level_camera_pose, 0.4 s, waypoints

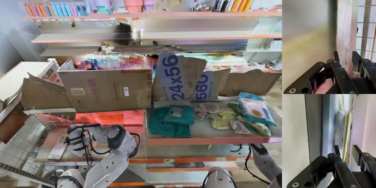R 821 1034 689, -6 37 93, -3 -93 37, 30. L -634 1053 439, -86 50 6, -50 -86 4, 30. Camera 1085, 0 72 70, 100 0 0
R705758422494537593497407537030 L341763360414550506450414504030

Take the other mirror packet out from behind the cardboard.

R705758432495537593498407537031 L356757358413550505450413504030
